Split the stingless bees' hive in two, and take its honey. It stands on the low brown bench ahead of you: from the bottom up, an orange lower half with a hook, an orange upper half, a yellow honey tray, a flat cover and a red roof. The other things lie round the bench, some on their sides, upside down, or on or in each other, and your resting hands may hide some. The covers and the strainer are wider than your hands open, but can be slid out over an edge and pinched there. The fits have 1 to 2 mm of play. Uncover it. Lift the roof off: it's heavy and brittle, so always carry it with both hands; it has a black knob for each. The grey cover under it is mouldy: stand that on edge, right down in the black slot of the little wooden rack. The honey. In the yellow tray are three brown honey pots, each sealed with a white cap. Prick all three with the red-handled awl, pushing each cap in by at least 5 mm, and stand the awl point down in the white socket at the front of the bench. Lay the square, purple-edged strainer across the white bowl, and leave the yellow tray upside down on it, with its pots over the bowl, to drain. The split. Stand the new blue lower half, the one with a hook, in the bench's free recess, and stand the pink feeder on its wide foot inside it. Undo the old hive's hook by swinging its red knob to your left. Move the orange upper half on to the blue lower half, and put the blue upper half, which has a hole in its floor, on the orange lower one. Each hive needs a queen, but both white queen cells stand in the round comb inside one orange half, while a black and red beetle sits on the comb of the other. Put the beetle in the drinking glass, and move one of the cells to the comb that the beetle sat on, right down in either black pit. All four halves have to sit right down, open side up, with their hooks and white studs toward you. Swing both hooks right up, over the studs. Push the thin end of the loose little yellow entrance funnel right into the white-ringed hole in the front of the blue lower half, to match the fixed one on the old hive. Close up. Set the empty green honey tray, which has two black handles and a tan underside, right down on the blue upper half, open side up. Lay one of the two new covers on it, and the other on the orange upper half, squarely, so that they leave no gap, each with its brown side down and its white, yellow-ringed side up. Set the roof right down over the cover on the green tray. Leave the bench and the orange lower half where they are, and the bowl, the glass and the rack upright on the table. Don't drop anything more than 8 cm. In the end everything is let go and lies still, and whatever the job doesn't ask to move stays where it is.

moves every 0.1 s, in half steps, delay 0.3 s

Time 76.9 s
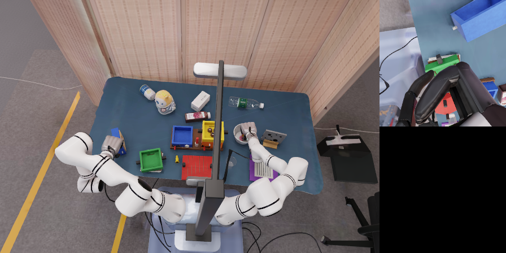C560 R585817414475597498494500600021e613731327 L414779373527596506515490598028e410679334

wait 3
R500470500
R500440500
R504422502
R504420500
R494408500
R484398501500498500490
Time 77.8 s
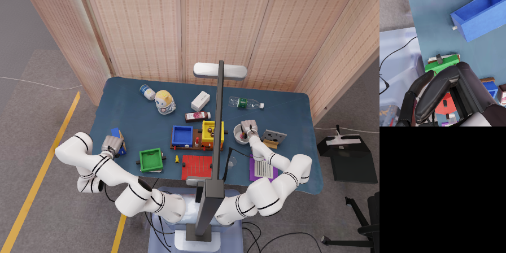C560 R585808414474597499494500600021e616724328 L414779373527596506515490598028e410679334

R462410500500492500490
R448426500500490500490
R416446498500486500490
R400456498502484498490
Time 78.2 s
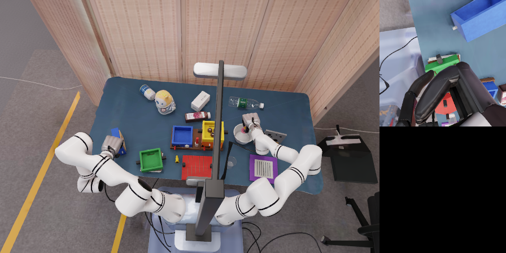C560 R582789414474597498493500600021e618708332 L414779373527596506515490598028e410679334

R384474495500480500490
R384488495500480500490
R380498493500480500490
R378500495500482500490
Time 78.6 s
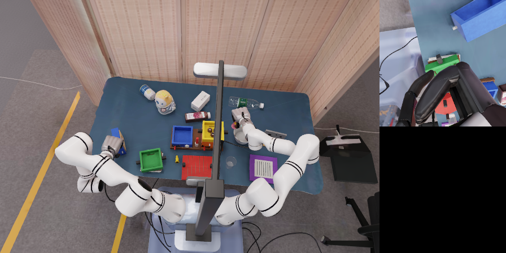C560 R564778414475597496482499598021e613700339 L414779373527596506515490598028e410679334

R380500495500482498490
R380500495500482498490
R380504495500482500490
R380504495500480500490
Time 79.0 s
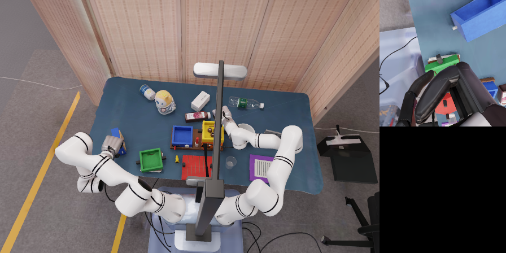C560 R539777413476597493469499595021e600701349 L414779373527596506515490598028e410679334

R380514493500480500490
R380520493500480500490
R398538493500484498490
R414548494500488500490
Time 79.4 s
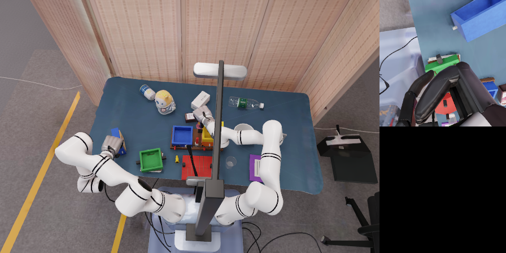C560 R514778413477597490457499590021e583703356 L414779373527596506515490598028e410679334

R442570495500492500490
R460580496
R482582495
R492576496
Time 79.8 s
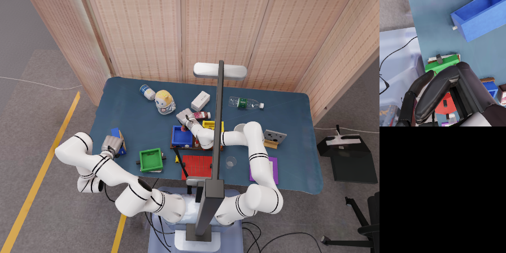C560 R494786412478597488448499585021e568710357 L414779373527596506515490598028e410679334

R500560500
R500544498
R500520498
R502506498
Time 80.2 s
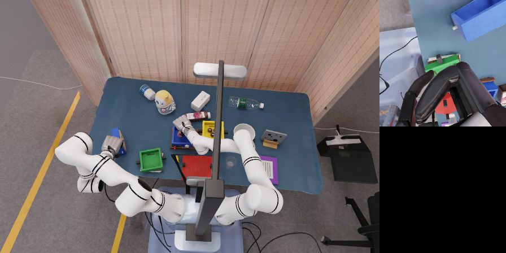C560 R490802412478597488447499585021e562721354 L414779373527596506515490598028e410679334

hold
hold
R500508502498500500490
R502514500
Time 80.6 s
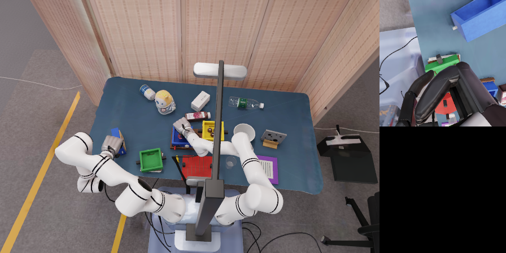C560 R490806412478597488447499585021e560724353 L414779373527596506515490598028e410679334

R500516496496500500490
R498510496
R500508500
R498510498
R498512498
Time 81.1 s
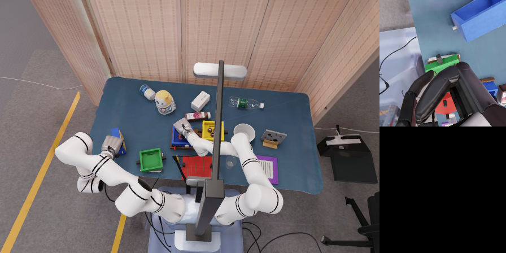C560 R491808412478597486447500585021e560725353 L414779373527596506515490598028e410679334

R500512498e488496501
R500508498e490492502
R500504500500500498531
R500502498500500500531
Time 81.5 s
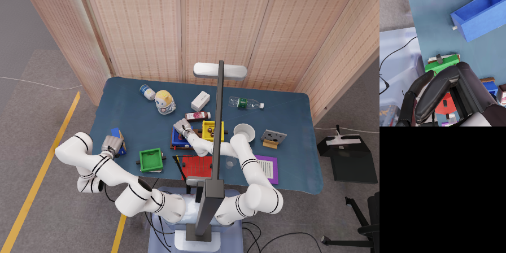C560 R490810412478596486447500585021e559726352 L414779373527596506515490598028e410679334

R500502498500500500518
R500502498500500500505
hold
hold
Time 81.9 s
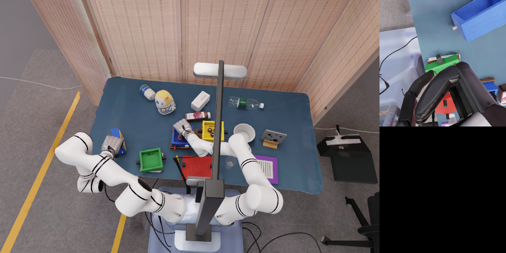C560 R490811412478597486447500585039e558725352 L414779373527596506515490598028e410679334

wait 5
R506470504
R514442509
R517420513500502500509
R508414506500502500509
R514412497500500500506
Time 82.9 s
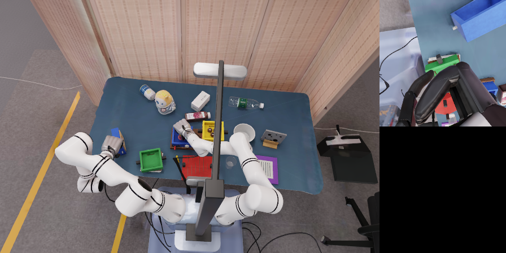C560 R491807411478597486446500584040e560722354 L414779373527596506515490598028e410679334

R532414495
R562428491500506502500
R585442484498508504500
R609464479492514508500
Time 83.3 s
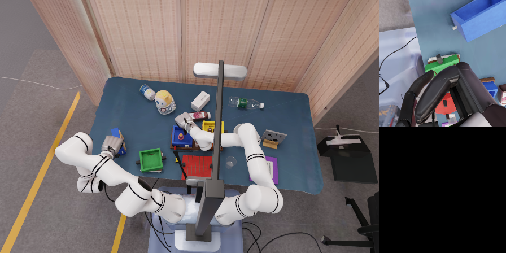C560 R494790411478597485446501584046e567709357 L414779373527596506515490598029e410679334

R619476477491520514500
R625488474491522514500
R625492472493520514500e606476449
R625496472493520514500e599474438
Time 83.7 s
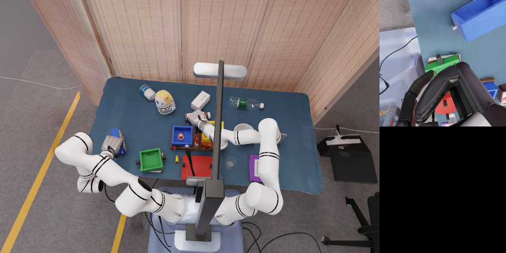C560 R512780406472595483453501588046e585699355 L414779373527596506515490598029e410679334

R627500470490520510500
R625500468491520512500
R621498471491520514500
R623500471491520512500
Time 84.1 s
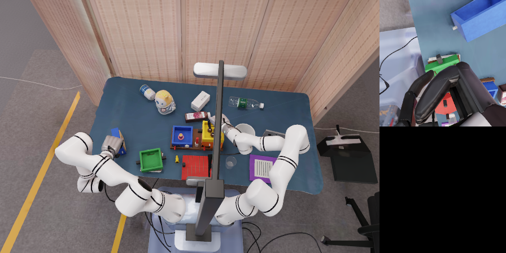C560 R538779400459589482467503594046e607695344 L414779373527596506515490598029e410679334

R623498469491518512500
R623498467491518514500
R623500469491520514500
R623504469491520514500
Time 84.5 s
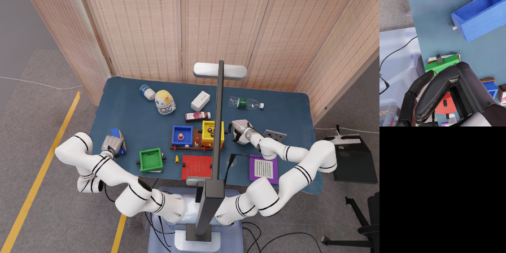C560 R564779394447583483481508598046e623691324 L414779373527596506515490598029e410679334

R623508467491520514500
R613524469491518512500
R603538471491518512500
R579558476493514512500
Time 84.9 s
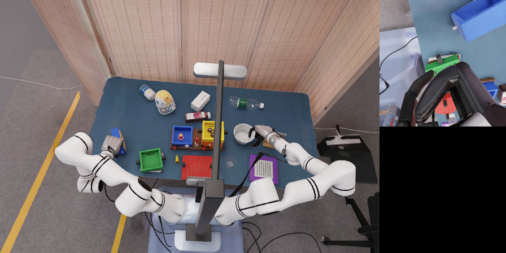C560 R589780387436576486494513599046e630689306 L414779373527596506515490598029e410679334

R561574481494510510500
R531596487496504506500
R520614491
R504604494e482608497
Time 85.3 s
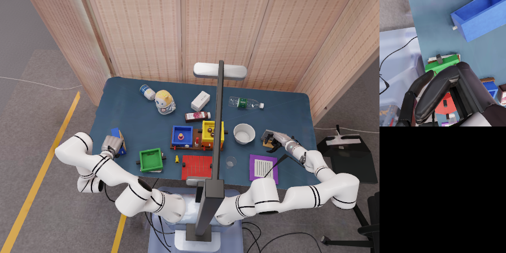C560 R610789382429570490505519598046e631697298 L414779373527596506515490598029e410679334

R496584500e476592499
R498556500
R498536500
R498514504
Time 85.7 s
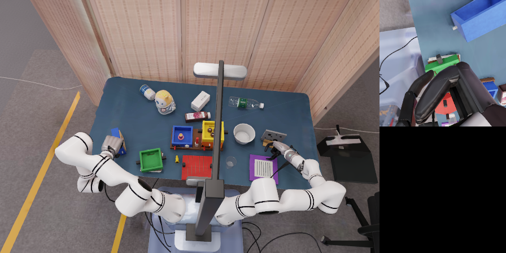C560 R614811380427568491507521598046e629716297 L414779373527596506515490598029e410679334

R498502502
R500498504
hold
hold
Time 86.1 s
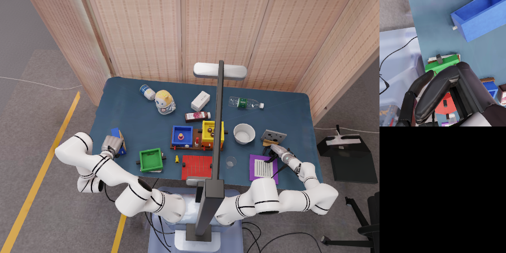C560 R614818380427568490506521598046e627724298 L414779373527596506515490598029e410679334

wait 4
R500512494
R498524490
R495518476
R495504468
R498500464
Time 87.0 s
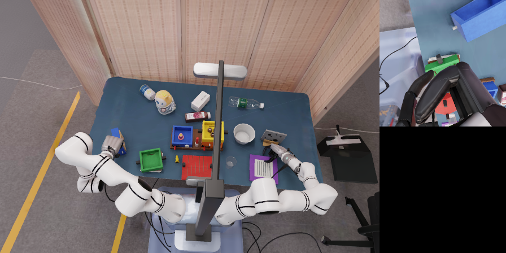C560 R614819380428568490506520598046e626725297 L414779373527596506515490598029e410679334

R500500464
R500502466
R501502472
R499500478
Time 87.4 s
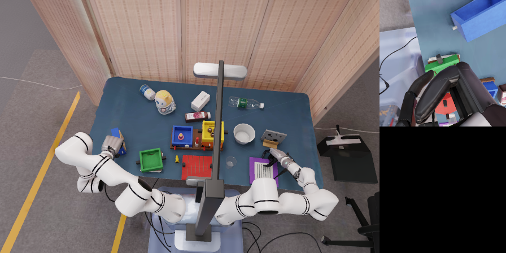C560 R612820374427568490506520598046e626726292 L414779373527596506515490598029e410679334

R499500486
R501500488
R501500488
R499500486
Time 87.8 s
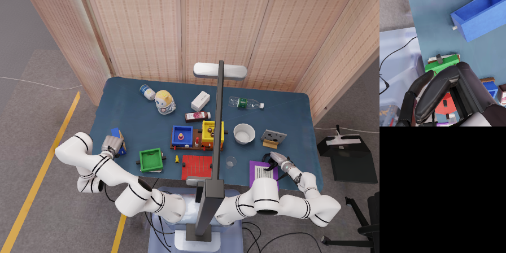C560 R612820369427568490506520598046e626726287 L414779373527596506515490598029e410679334

R499500488
R499500488
R499500488
R500500492
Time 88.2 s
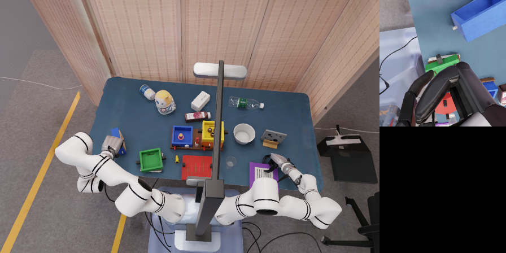C560 R612820366427568490506520598046e626726285 L414779373527596506515490598029e410679334

R502500496
hold
hold
R502480504
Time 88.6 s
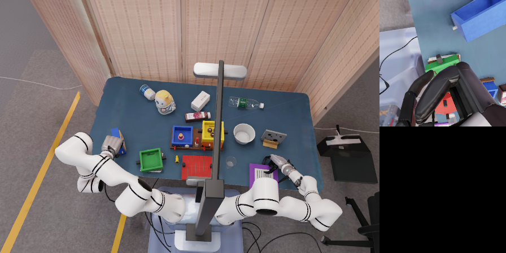C560 R612820365427568490506520598046e626725284 L414779373527596506515490598029e410679334

R502460510
R504448504491518514477
R502442494479536529477
R509454472477540531491
R508466456477540533500
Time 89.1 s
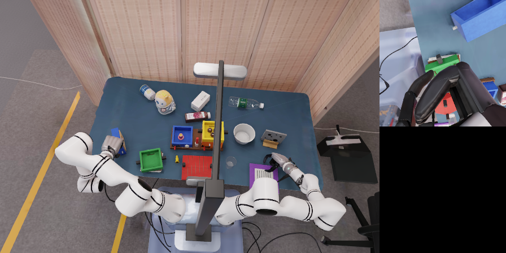C560 R612814366425566491508522597044e627720284 L414779373527596506515490598029e410679334

R509486434474544537500
R509496426474546539500
R508502420472548541500
R511500421472550541500
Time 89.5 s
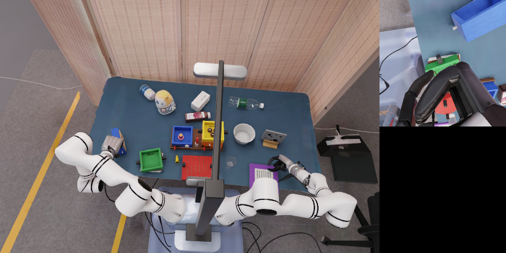C560 R613805360411545507528542586029e631706285 L414779373527596506515490598029e410679334

R511500423474550541500
R511502421474548541500
R509502422474548541500
R509502424474548541500
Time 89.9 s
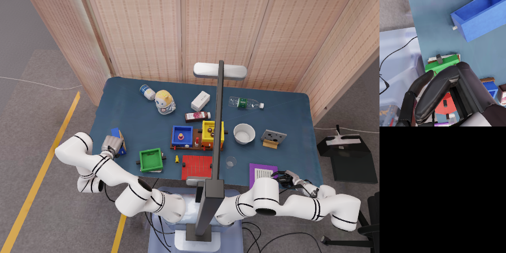C560 R615805344408521534539567563029e630701282 L414779373527596506515490598029e410679334

R507516434476544539500
R504528446478542537500
R495548468476542539500
R495564484476544541500
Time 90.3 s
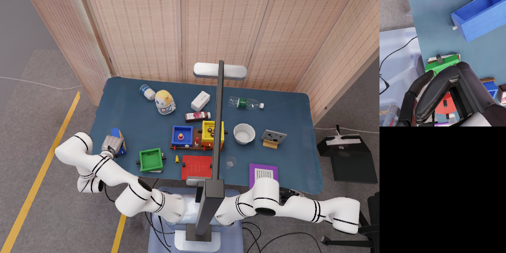C560 R618806329422504563533588535029e630702280 L414779373527596506515490598029e410679334

R492568496478542539500e481596513
R490566498478540537500
R483536513489520523500
R477510527498504508500
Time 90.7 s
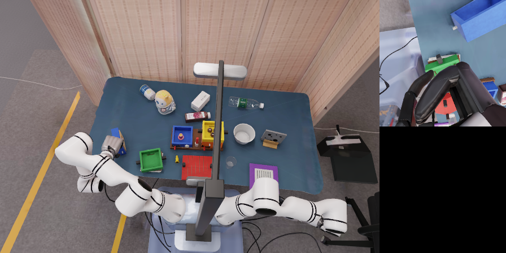C560 R619817322448499585513599509029e628715281 L414779373527596506515490598029e410679334

R491500522
R500500506
hold
hold
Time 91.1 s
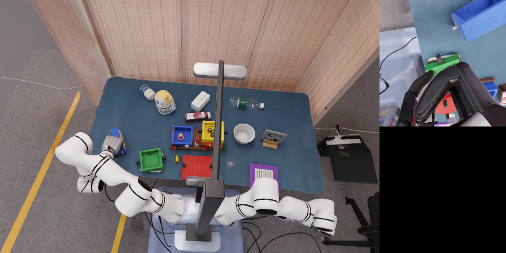C560 R616823325460499591500600501029e626725284 L414779373527596506515490598029e410679334

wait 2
R497500512
R493500522
R491498524500498500500
R497498514
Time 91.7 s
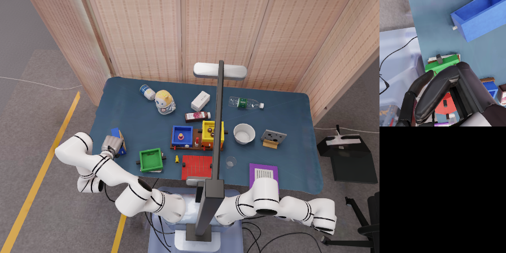C560 R616823326460499592501600501029e626724284 L414779373527596506515490598029e410679334

R497500512
R495500512
R495500512
R497500512
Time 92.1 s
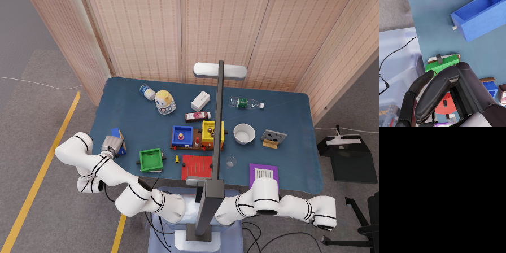C560 R615823330460499591500600501029e627723286 L414779373527596506515490598029e410679334

R497500512
R497500512
R496500508
R498500506500500502472
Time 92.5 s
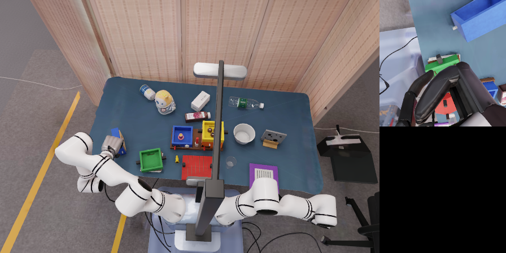C560 R613823332459500591500600501029e627722287 L414779373527596506515490598029e410679334

R500500502498500502472
hold
hold
hold
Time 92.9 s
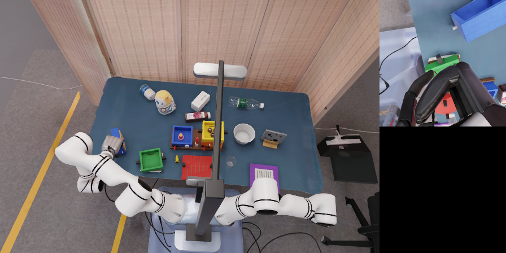C560 R613823333460499592500600501008e627723288 L414779373527596506515490598029e410679334

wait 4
R500480500
R500460500
R504444496506490500496
R504438492510480500496
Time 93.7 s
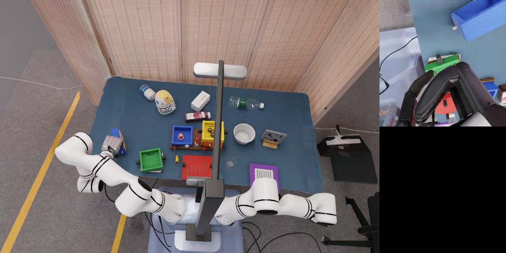C560 R613822333459500591499600500008e628721288 L414779373527596506515490598029e410679334

R494444510508480502496
R487450529508482502496
R475458563506486502496
R472466585504488502496
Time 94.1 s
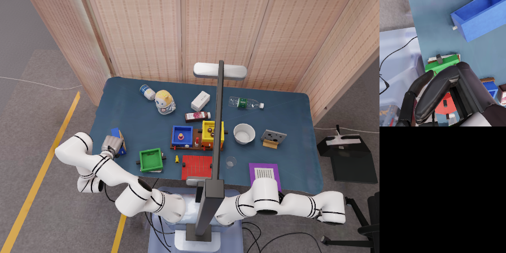C560 R612812332450497587499600503008e630713289 L414779373527596506515490598029e410679334

R467476604504492502496
R467484610
R463490612504496498496
R465494612
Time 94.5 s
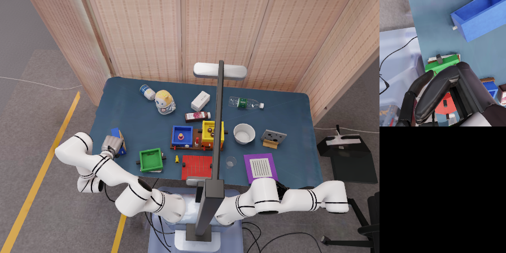C560 R607804345442493581497600506008e631708297 L414779373527596506515490598029e410679334

R463494612500500500496
R465492612498504500496
R467484612498510498496
R469478611496516496496
